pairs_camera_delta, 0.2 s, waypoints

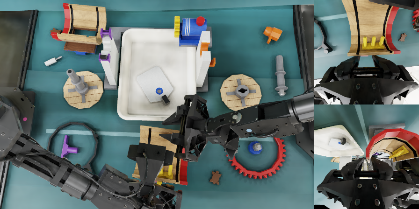R 23 63 694, -69 10 72, -20 93 -32, 25. L -17 211 685, 7 8 99, 99 14 -8, 42. Camera 785, -1 -30 -95

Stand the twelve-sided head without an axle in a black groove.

R: position x=+0 y=+2 z=+0 rotation rx=+0.6 ry=-0.2 rz=-0.9 grip=+1 | L: position x=-2 y=+1 z=-1 rotation rx=+0.1 ry=-0.2 rz=-0.1 grip=+1
